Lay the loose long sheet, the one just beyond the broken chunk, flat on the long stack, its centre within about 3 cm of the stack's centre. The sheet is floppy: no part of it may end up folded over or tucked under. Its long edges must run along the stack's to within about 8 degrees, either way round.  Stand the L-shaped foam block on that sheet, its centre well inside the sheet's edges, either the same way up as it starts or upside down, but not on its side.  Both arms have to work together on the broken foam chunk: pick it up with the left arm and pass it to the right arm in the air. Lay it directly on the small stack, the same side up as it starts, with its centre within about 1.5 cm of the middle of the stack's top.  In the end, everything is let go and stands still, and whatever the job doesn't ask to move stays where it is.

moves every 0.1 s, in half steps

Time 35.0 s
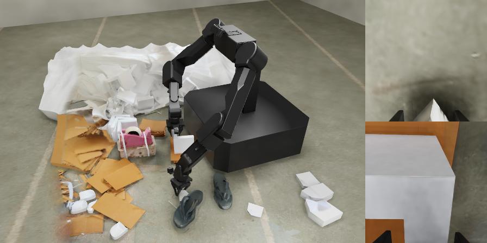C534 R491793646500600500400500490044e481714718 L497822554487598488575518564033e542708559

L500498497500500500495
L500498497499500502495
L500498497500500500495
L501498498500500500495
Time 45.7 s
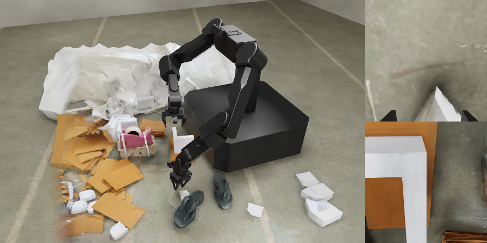C534 R488776644496600496400495493093e475706720 L496812556486598489576518562050e547702552

L495482493499498502522
L501486496500496500510
L503488497
L501490496
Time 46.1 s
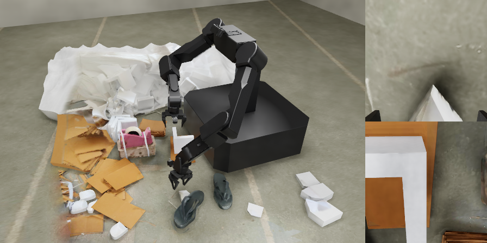C534 R488776644496600496400495493093e475706720 L496811557487598488576518563066e548702551

L499490492
L501492490
L500492487
L500494487
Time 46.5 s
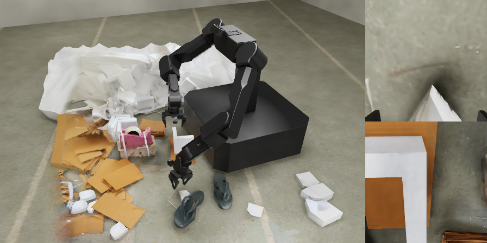C534 R488776644496600496400495493093e475706720 L496811557486598488576518563066e548701551

L499494489
L499494492
L497494495
L497496497
